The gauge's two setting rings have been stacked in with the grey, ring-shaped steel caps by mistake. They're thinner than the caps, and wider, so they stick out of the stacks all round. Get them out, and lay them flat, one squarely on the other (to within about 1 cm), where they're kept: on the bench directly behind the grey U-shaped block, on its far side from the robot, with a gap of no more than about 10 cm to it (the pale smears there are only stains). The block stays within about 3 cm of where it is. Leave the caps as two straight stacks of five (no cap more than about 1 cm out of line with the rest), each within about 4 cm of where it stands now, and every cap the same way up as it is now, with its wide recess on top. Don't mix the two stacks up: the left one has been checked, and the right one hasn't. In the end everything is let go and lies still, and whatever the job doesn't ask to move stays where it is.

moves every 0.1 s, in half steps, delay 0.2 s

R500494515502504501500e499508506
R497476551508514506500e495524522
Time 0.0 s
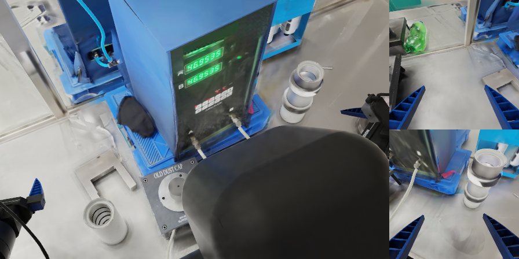C561 R583697358439559554565499576102e625653255 L397699321483557580598500521102e449694228

R492452593514522513500e491544540
R490432609519526517500e488552552
R490426603521524518500e485548550
R491444566515516515500e487532534
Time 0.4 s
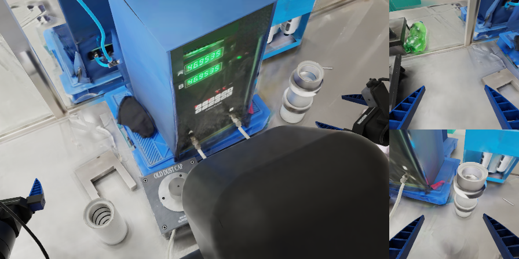C561 R582692370444552564574499567102e624658259 L397699321483557580598500521102e449694228

R494472530508506508500e495514515
R497492507
hold
hold
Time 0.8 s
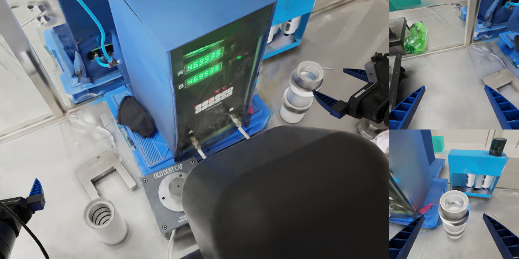C561 R581683381446542573580500559102e622664265 L397699321483557580598500521102e449694228

hold
R494504508
R488512517
R485518520
R489514515
R489512515
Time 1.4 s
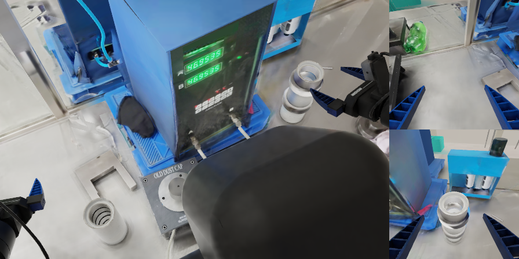C561 R580684384446542573581499559102e622665267 L397699321483557580598500521102e449694228

R488514519
R484516521
R488512517
R489512515
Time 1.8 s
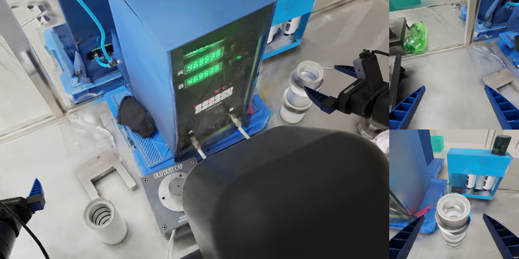C561 R577687387446542573581500559102e622666271 L397699321483557580598500521102e449694228

R489512515
R487512514
R489510515
R491510511
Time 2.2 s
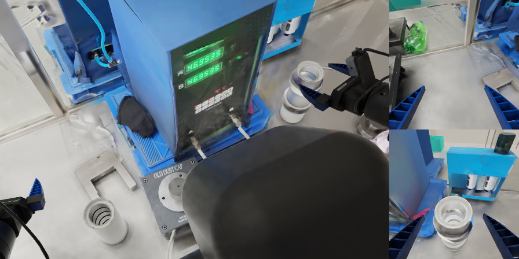C561 R575689390446542573581500559102e621667274 L397699321483557580598500521102e449694228

R491508511
R493508512
R493506510
R494508508
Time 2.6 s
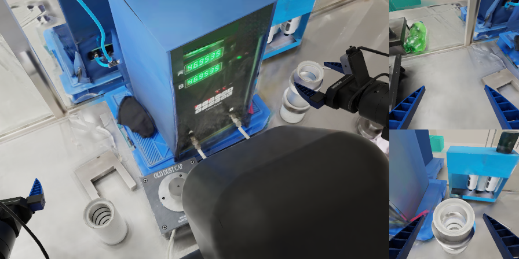C561 R573691393446542573581500559102e621669276 L397699321483557580598500521102e449694228

R495506507
R498504504500500500460
R500502500500500500460
R500502500500500500460
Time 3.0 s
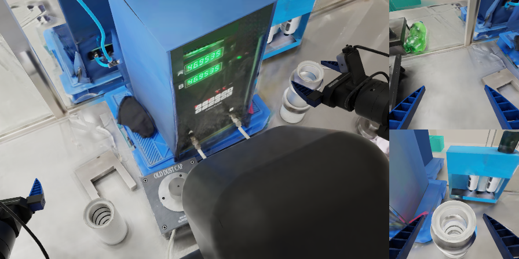C561 R572691394446542573580500559096e620669278 L397699321483557580598500521102e449694228

R500502500500500500460
R500502500500500500460
R500502500500500500460
R500490500
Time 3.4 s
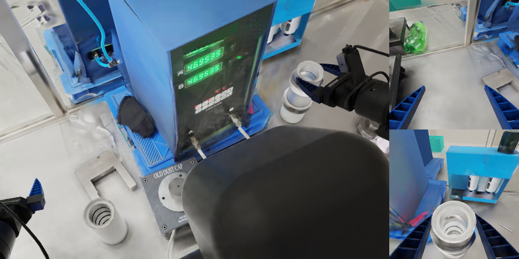C561 R572691394446542573580500559070e620669278 L397699321483557580598500521102e449694228

R500478500
R500468500
R501468503
R501480503
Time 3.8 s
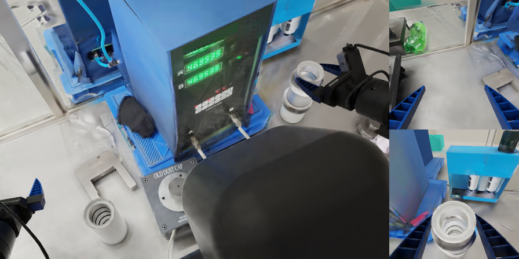C561 R572690394446543573581501559070e621668278 L397699321483557580598500521102e449694228

R499488502
R499490502
R499490502
R499490502
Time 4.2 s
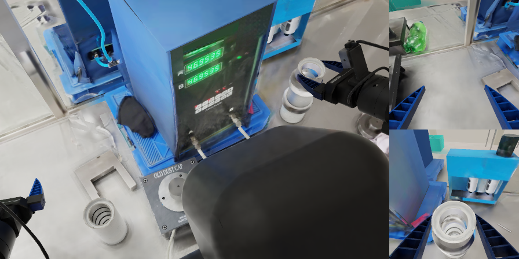C561 R572688394446543573581500559070e622668279 L397699321483557580598500521102e449694228

R499490502
R500494500
R500496500
hold
hold
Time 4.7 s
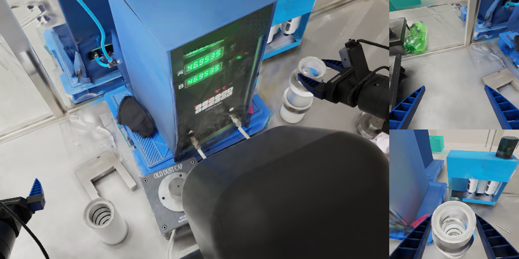C561 R572687394446542573580500559070e622667279 L397699321483557580598500521102e449694228

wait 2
R513498495e497504492
R547494483502504501490e486516472
R587492466506510502490e471528446
R608492451508514501490e460532432
R603494444508514501490e461526435
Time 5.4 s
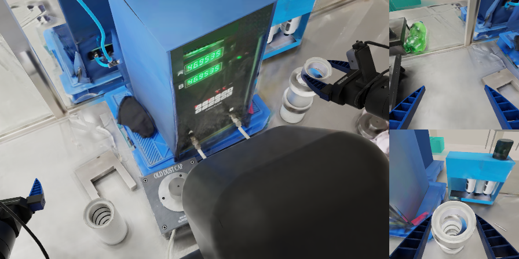C561 R575686393446541573580499560070e620669277 L397699321483557580598500521102e449694228

R571496457506510501490e472516455
R533502479e486508481
R507504494
hold
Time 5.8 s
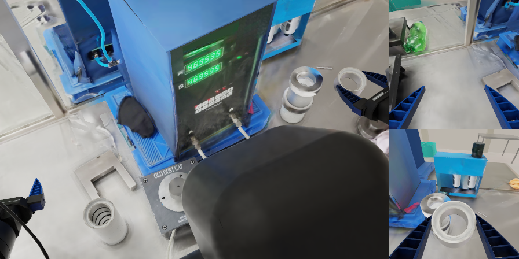C561 R594684383452536580585495553070e613674265 L397699321483557580598500521102e449694228

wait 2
R502514501e497504503
R507542503497500501490e489510504
R510582502495498502490e482518507
R505616498494496504490e474524509
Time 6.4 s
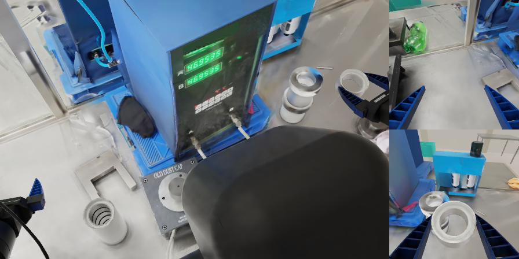C561 R595686382452537580585495553070e612675265 L397699321483557580598500521102e449694228

R495638491492496503490e469526511
R483644484490494502490e467526510
R472632479490492502490e468524512
R468606477492492503490e474518509
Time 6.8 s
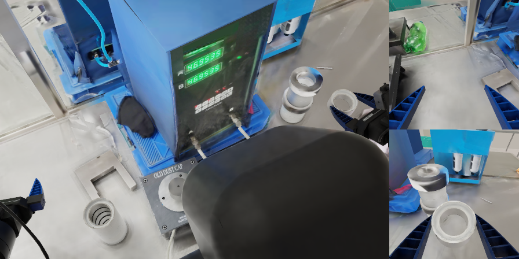C561 R596710381450540577583496556070e607679266 L397699321483557580598500521102e449694228

R472566484494496504490e484512506
R486528492e493504501
R494506498
hold
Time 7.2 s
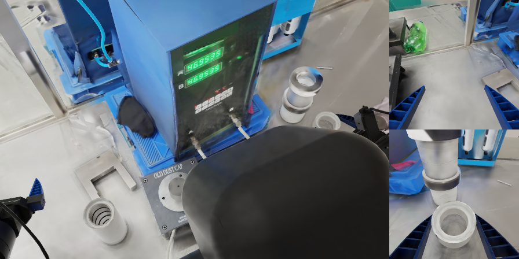C561 R592727378447542573581500559070e603682267 L397699321483557580598500521102e449694228

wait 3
R498514499
R498524499
R497532501
R497524501
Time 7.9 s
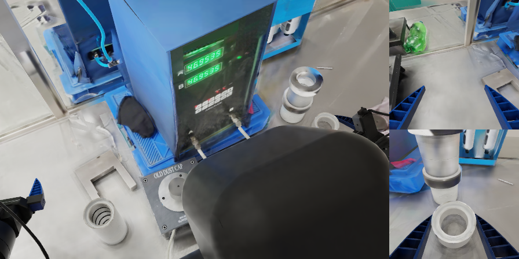C561 R592730378447543573581499559070e602683268 L397699321483557580598500521102e449694228

R499518502
R499512502e512494503
R497510501e513492501
R500510496498498499533
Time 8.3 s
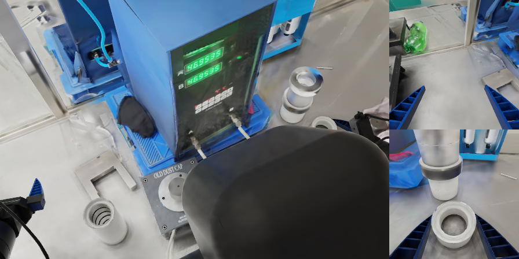C561 R591734378447542573581500559070e601684269 L397699321483557580598500521102e449694228

R502506496498498499533
R501504498500498500527
R500506496500500500508
R502506496
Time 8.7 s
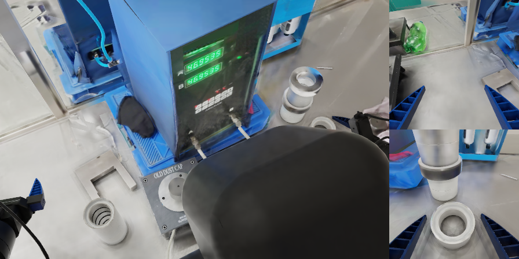C561 R591734378446542573581500559098e603683269 L397699321483557580598500521102e449694228

R502504496
R503504499
R506494492
R510484487
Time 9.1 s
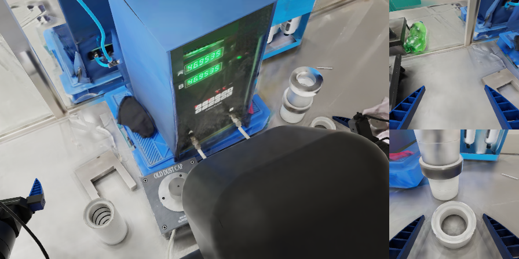C561 R591735378446542573581500559102e603683269 L397699321483557580598500521102e449694228

R512478483
R512476483
R512476483
R511478485
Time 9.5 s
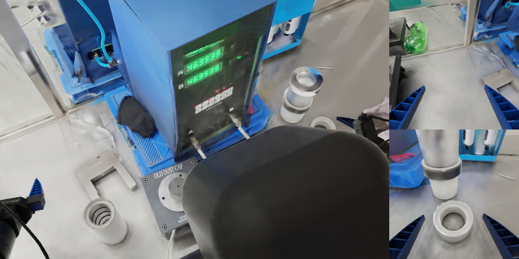C561 R593732376447542573581500559102e604682267 L397699321483557580598500521102e449694228

R509476484e520482480
R510476482e520480478
R506490487
R500498496
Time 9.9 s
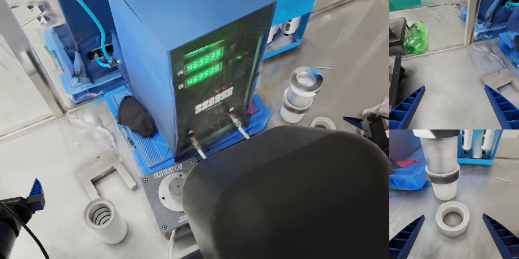C561 R596727373447542574581500559102e606679263 L397699321483557580598500521102e449694228

hold
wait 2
R495490507500496500500e509496508
R488464523500488500500e527486527
R477430542500478500500e547474551
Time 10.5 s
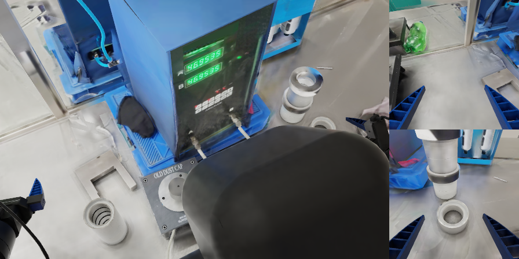C561 R596726372446542573581500559102e608677263 L397699321483557580598500521102e449694228

R465404555499472497500e558462571
R458390556498468495500e562450584
R453388547497466492500e556442586
R456400535496470489500e546440579
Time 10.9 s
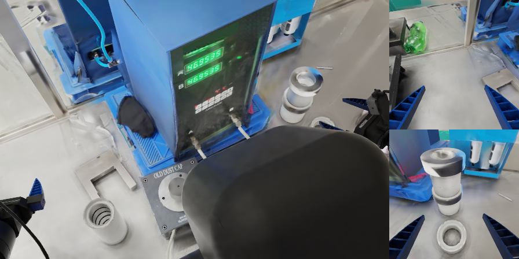C561 R591711380436544563571501571102e617671273 L397699321483557580598500521102e449694228

R463422525496478489500e534446563
R475452513497486492500e518464538
R488482503499494497500e506486516
R496496500
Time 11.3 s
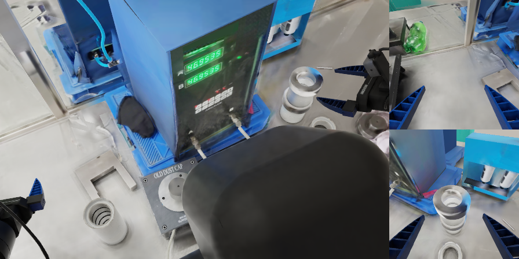C561 R584693386429550550557500582102e626661286 L397699321483557580598500521102e449694228

hold
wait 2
R491506505
R484512513
R478516515
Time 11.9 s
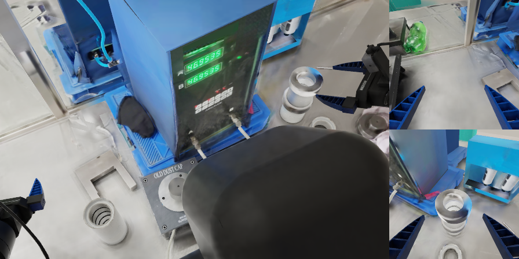C561 R582691387428550548556500583102e626660288 L397699321483557580598500521102e449694228

R478516515
R487510510
R489510510
R488512512
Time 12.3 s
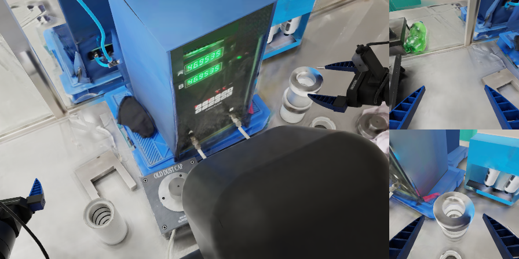C561 R578694389428550548555500583102e625661290 L397699321483557580598500521102e449694228

R484514513
R484512513
R486512511
R491508507
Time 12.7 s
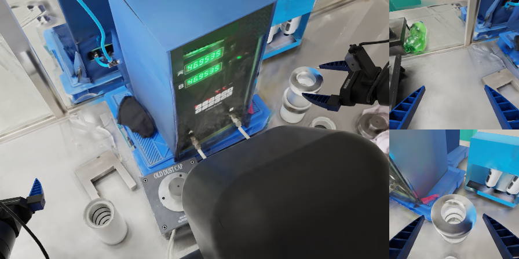C561 R575696391428550548555500583102e624662292 L397699321483557580598500521102e449694228

R492508508
R491508507
R491508507
R492508508
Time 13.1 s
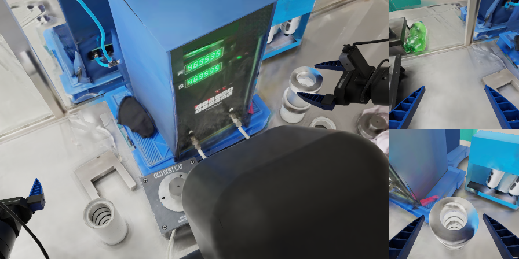C561 R573698393428550548556500583102e623663294 L397699321483557580598500521102e449694228

R495506507
R498504504500500500460
R501502503500500500460
R502502501500500500460
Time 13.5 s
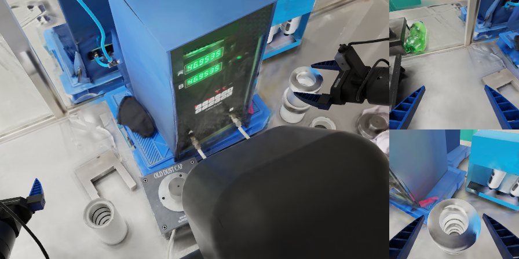C561 R572699394428550548555500583095e623663295 L397699321483557580598500521102e449694228

R500502500500500500460
R500502500500500500460
R500502500500500500460
R500490500
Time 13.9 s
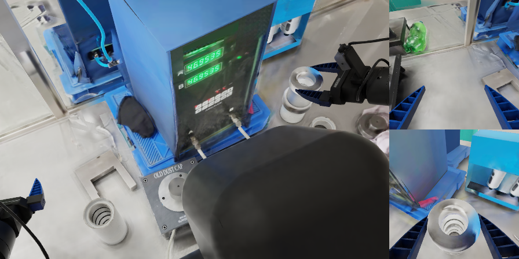C561 R572699394428550548555500583082e623663295 L397699321483557580598500521102e449694228

R500478500
R500466500
R500466504
R500476504
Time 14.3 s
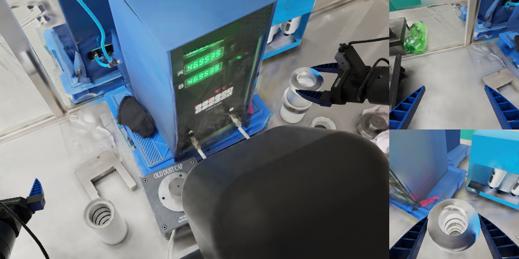C561 R572698393428551547556501583082e623663295 L397699321483557580598500521102e449694228

R498484504
R497484503
R497484503
R498486504
R498486506
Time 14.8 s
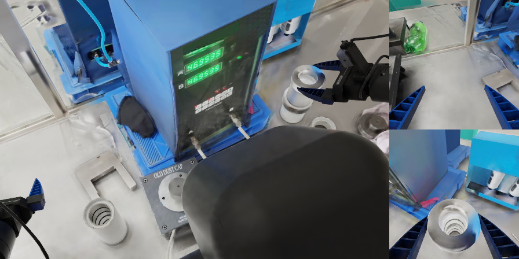C561 R572696393428551547555501583082e624662295 L397699321483557580598500521102e449694228

R498490504
R498492504
R499494502
hold
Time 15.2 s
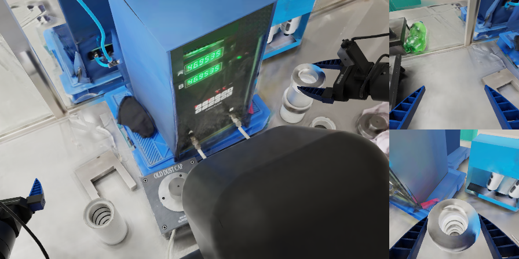C561 R572695394428550548555500583082e624662295 L397699321483557580598500521102e449694228

hold
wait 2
R496500494e500500496
R482500477502496501490e504504482
R464498454501492503490e504506465
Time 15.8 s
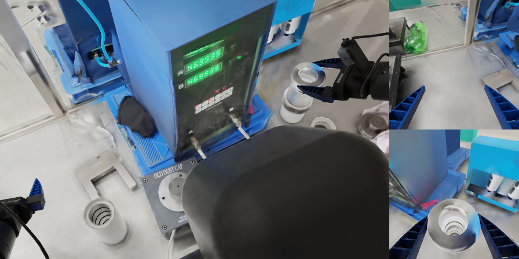C561 R572694394428550548555500583082e624661295 L397699321483557580598500521102e449694228

R448494429501490507490e505506448
R435486408502490510490e506506431
R429482393500488509490e504502421
R425472382502486512490e502496416
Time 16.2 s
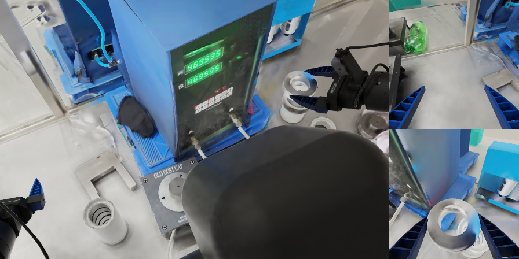C561 R563692383424546545551501586082e625662287 L397699321483557580598500521102e449694228

R423462381502488512490e500492415
R427460383502490512490e497488416
R433456392502490512490e494484423
R445460406500492511490e493482436
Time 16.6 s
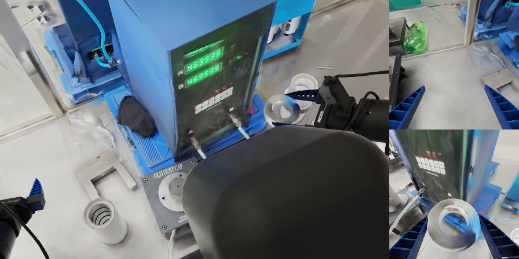C561 R548685360416539539543504590082e625661271 L397699321483557580598500521102e449694228

R459468430499494508490e495484452
R475482457e496490470
R491494485e497498488
hold
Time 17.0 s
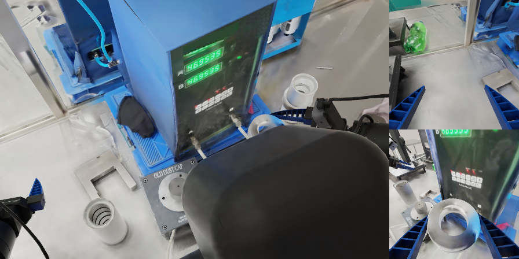C561 R537677344412533534538506592082e624658259 L397699321483557580598500521102e449694228

hold
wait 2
R494502498e497504501
R483506499497498503490e493516510
R462512501492496508490e490530524
